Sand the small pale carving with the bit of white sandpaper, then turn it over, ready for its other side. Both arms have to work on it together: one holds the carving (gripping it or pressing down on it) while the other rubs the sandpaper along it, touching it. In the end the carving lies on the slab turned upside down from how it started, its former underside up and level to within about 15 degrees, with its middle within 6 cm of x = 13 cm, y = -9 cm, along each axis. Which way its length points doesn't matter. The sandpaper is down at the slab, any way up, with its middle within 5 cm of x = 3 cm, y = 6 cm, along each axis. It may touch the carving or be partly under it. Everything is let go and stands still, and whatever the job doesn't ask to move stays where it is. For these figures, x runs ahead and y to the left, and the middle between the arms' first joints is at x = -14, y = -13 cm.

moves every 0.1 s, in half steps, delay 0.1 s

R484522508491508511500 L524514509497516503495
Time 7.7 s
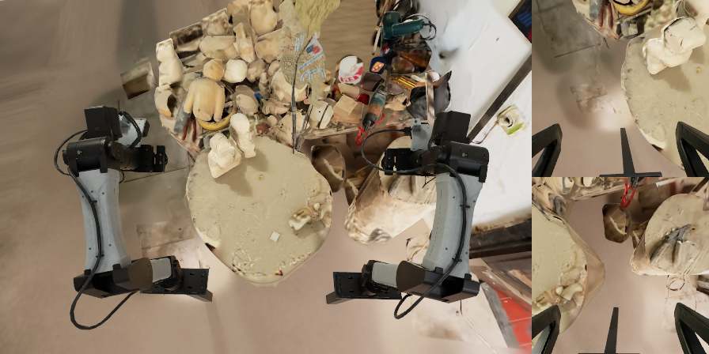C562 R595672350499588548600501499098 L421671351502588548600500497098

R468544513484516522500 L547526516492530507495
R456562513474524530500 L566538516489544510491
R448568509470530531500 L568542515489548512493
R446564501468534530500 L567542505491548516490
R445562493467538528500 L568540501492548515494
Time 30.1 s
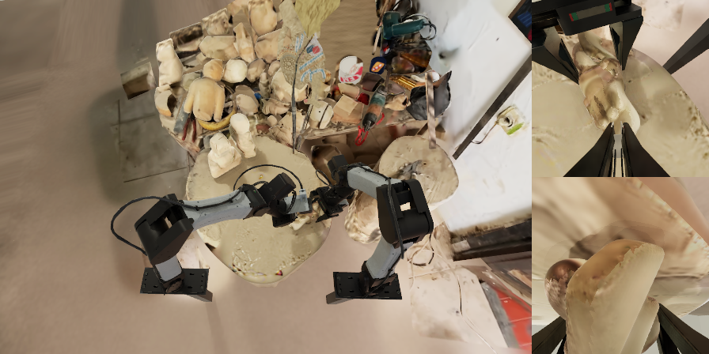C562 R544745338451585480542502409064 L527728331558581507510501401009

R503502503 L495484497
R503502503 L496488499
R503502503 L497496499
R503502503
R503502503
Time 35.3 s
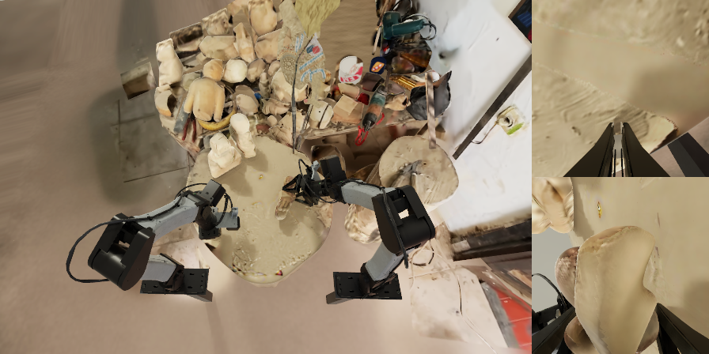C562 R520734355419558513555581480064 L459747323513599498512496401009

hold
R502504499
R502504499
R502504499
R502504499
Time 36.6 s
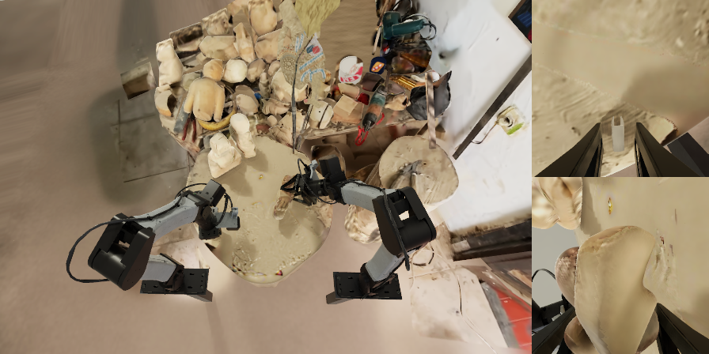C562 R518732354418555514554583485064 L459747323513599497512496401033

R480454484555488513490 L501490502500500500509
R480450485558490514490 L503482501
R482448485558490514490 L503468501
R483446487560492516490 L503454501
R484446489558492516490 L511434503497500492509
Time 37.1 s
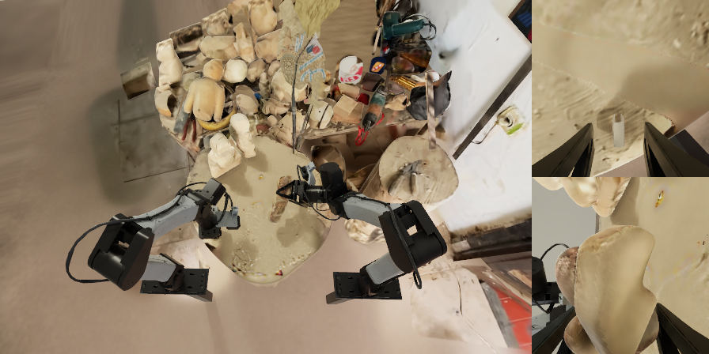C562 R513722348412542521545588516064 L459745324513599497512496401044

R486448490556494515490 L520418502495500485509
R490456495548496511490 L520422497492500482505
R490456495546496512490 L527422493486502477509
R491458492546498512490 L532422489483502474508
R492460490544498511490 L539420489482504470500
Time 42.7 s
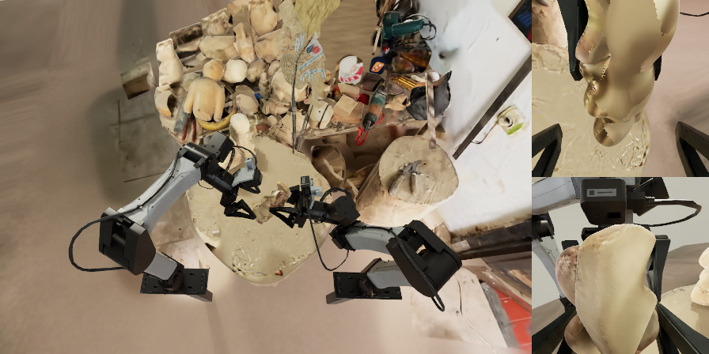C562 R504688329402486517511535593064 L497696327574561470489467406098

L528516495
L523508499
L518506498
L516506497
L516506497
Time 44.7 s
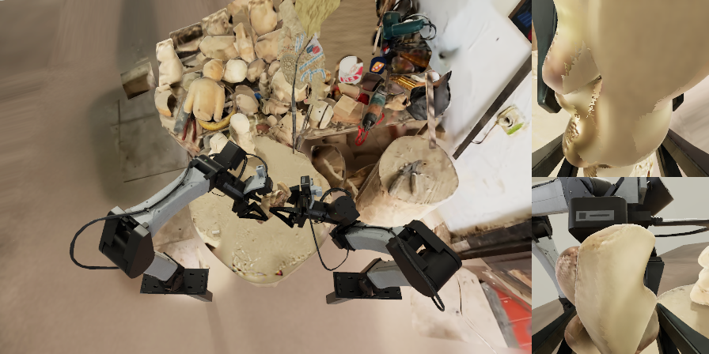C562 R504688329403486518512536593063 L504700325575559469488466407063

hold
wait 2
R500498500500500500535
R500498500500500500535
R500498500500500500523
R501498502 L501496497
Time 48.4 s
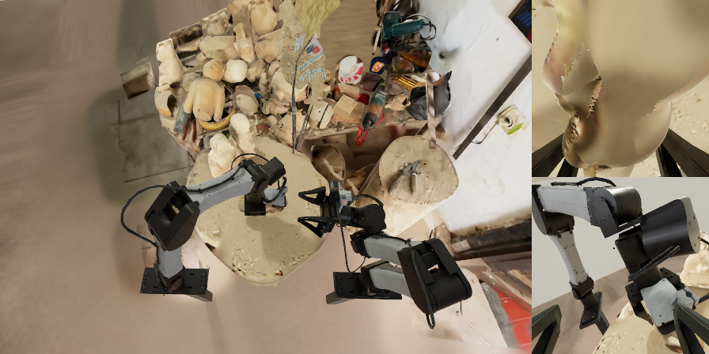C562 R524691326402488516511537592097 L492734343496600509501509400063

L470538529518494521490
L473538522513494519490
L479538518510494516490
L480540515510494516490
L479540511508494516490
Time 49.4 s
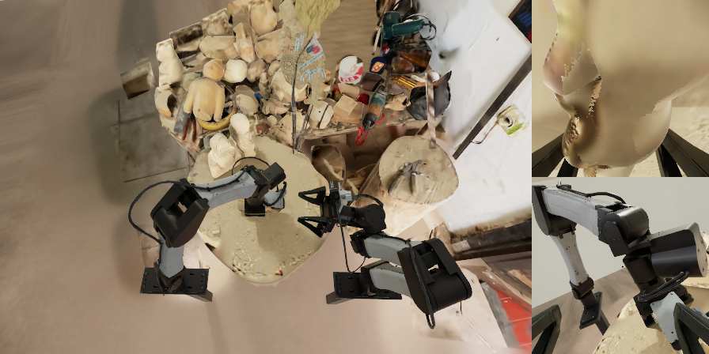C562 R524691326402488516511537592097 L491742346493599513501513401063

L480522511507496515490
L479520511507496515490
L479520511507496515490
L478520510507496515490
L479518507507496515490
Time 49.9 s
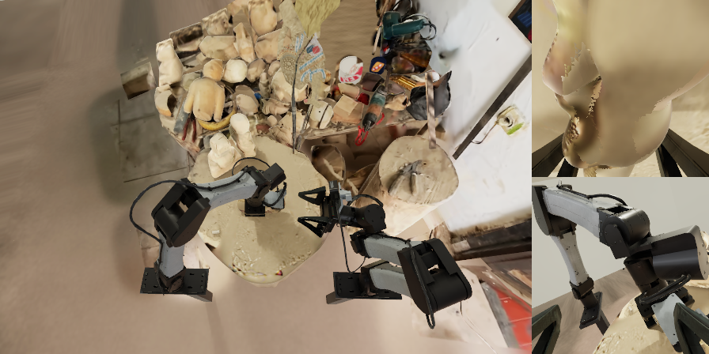C562 R524691326402488516511538592097 L491743346491599514501515401063

L483510506506496511490
L491504505504498507490
L492502503
L494504500
L496502499
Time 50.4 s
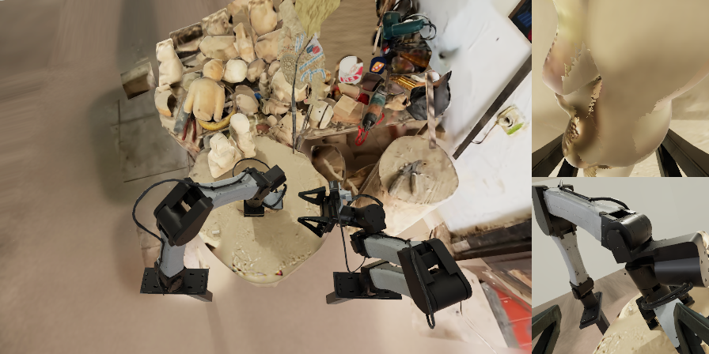C562 R524691326402488516511538592097 L489744347487598517502518402063

L496502499
L497504499
L497502499
L497502497
L497502499
hold
L497502499498500501523
L499502498498500501523
L501502497497500499516
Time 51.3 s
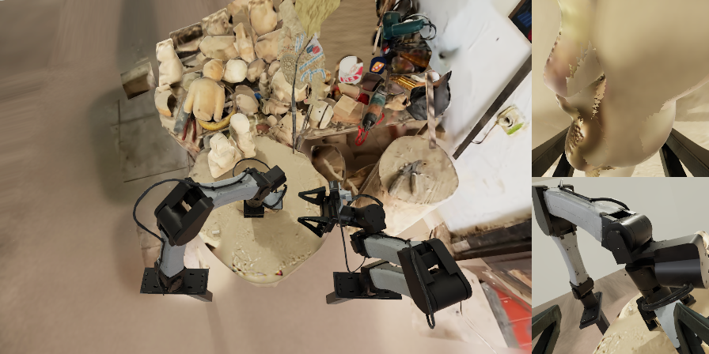C562 R524691326402488516511538592097 L489745347486597517502518402076

L504494499
L504492499
L506492498
L505482496
L505472496
L507448496
L512424498
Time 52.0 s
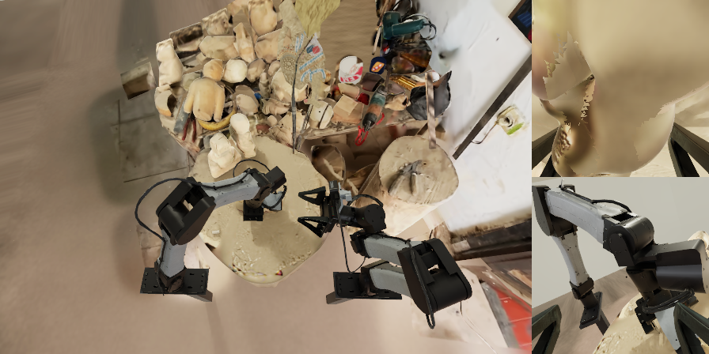C562 R524691326402488516511538592097 L487745346484597515501516401084

L515398501504500494500
L514386497504500494500
L508396491
L502410487
L496442487
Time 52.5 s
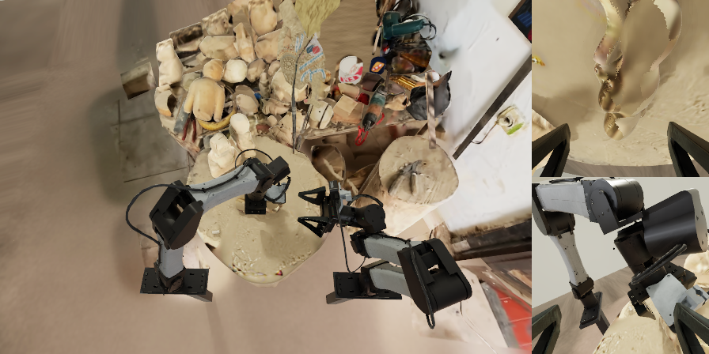C562 R524691326402488516511538592097 L491729347487598518501518402084

L494464489
L495478491
L501480496
L506480498
L506480500503498495500
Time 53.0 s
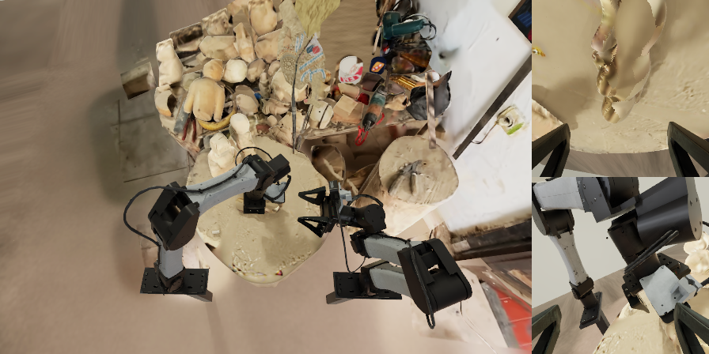C562 R524691326402488517511538592097 L489725346484598516501516401084

L507484502
L505492503
hold
hold
hold
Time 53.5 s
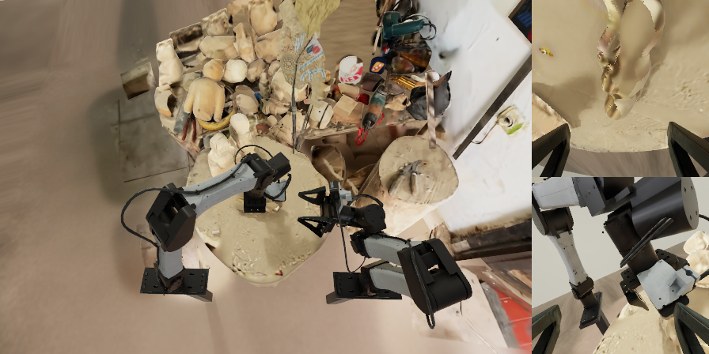C562 R524691326402488517511538592097 L490723346486598517502517402084

hold
hold
hold
hold
hold
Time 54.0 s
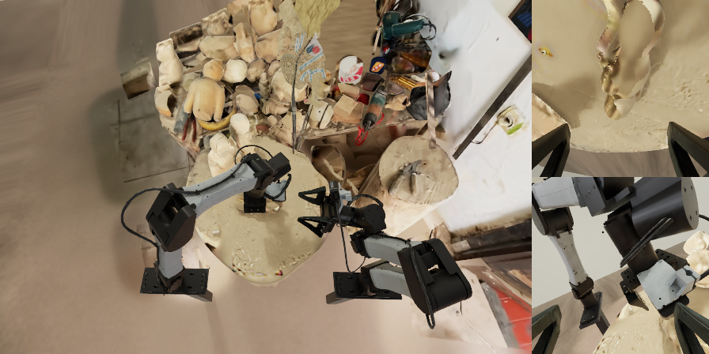C562 R524691326402488517511538592097 L490723346486598517502517402084

hold
hold
hold
hold
hold
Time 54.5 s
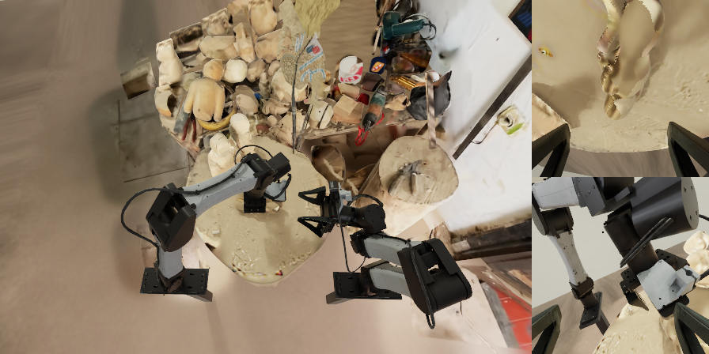C562 R524691326402488517511538592097 L490723346486598517502517402084

done
